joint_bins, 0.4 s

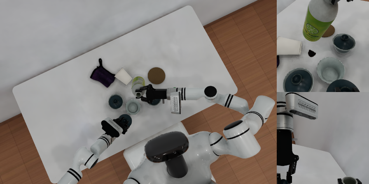R joints 2 89 -129 -102 130 22 -124, 320 -21 247, 48 84 -26, 82 -32 46, 26. L joints -22 -67 152 115 -50 -24 4, 242 104 131, 24 -56 -79, -92 -39 0, 26. Camera 180 49 1402, 13 -6 -99, -46 -89 0

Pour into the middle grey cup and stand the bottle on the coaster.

144 136 105 123 94 105 106 64 128 128 128 128 128 128 128 61
